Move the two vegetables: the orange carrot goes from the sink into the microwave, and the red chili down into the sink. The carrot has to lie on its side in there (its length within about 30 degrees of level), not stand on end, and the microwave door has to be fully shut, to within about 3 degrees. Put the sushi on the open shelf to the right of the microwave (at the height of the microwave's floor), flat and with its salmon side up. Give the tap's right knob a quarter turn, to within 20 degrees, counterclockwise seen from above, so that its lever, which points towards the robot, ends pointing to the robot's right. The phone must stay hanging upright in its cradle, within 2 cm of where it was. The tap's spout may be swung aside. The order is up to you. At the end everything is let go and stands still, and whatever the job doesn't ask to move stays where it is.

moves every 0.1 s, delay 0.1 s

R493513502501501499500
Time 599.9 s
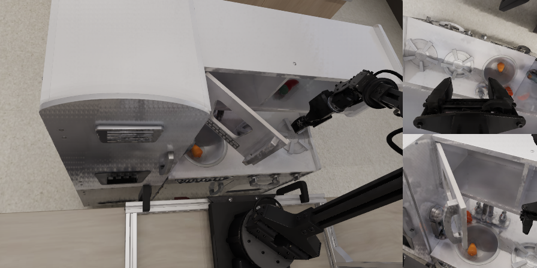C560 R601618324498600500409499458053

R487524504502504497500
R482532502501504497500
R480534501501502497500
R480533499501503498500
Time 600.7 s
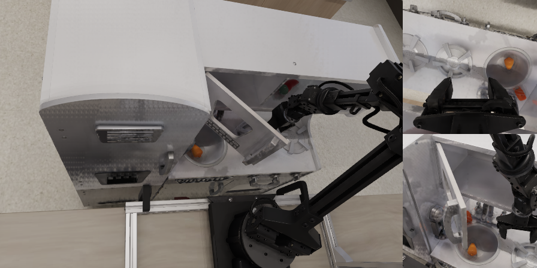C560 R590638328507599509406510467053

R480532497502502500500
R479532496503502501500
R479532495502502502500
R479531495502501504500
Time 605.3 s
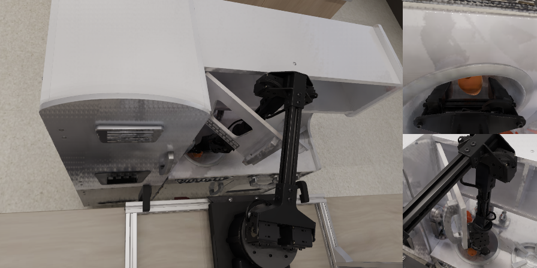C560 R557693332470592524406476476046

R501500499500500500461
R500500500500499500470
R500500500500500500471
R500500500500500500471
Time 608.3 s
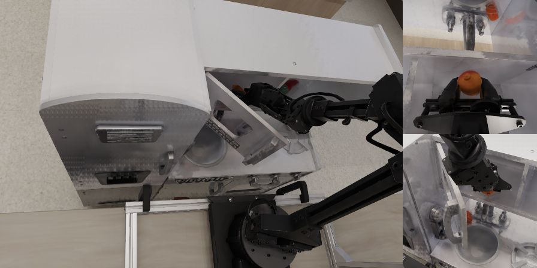C560 R562621342474571566406496466030

R494506512502502498490
R495505509501502498490
R498503504
R497501503
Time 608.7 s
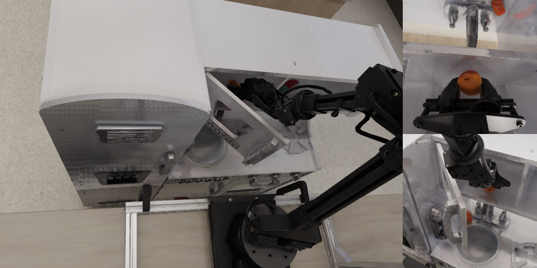C560 R560623346478570568405499470030

R497502505
R496503506
R495503505
R496503504
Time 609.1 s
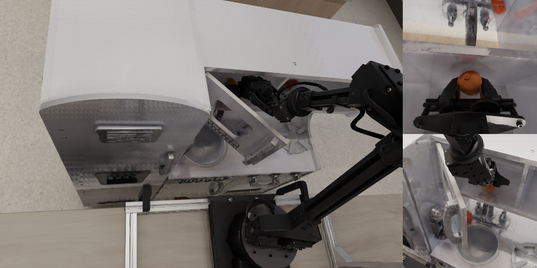C560 R559624348478570568405499470030

R497502502
hold
hold
hold
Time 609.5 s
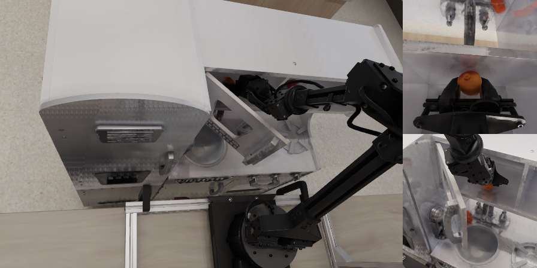C560 R558624348478570568405499470030

R500500500500500499521
R500500500500500500521
R500500500500500500517
hold
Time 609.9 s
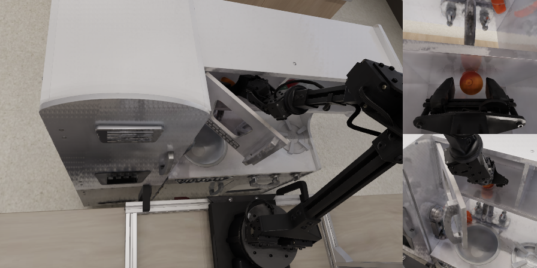C560 R558625348478570568405500470048

hold
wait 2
R503493491
R506485481
R509488477498499505500
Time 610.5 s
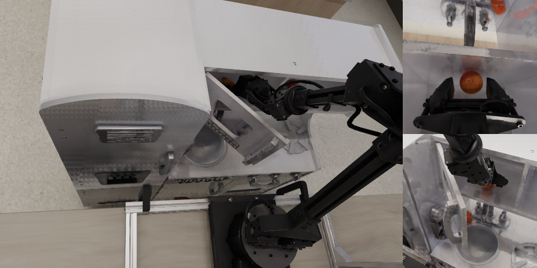C560 R558624347478570567405500468048

R512491478496498511500
R521491478497503511500
R528487477498508510500
R524487481500508508500
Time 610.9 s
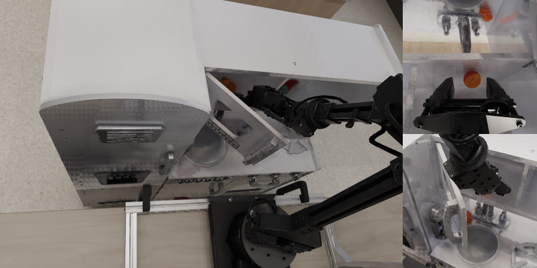C560 R564620338469570564406486470048

R528489487503511505500
R533490490505515504500
R525494492504512502500
R525495497506513501500
